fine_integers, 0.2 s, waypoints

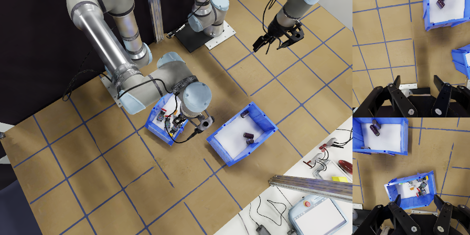R 473 -242 313, -11 4 -99, 9 -99 -5, 88. L 418 243 354, -6 2 -100, -8 -100 -2, 87. Camera 617 -404 1048, -21 16 -96, 58 81 0
47297,-24235,31273,-30932,-1477,1619,8760,41793,24318,35408,-31182,1280,1011,8689

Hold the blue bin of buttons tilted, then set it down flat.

47297,-24235,31273,-30932,-1477,1619,8760,39623,16532,31818,-31237,441,822,7660
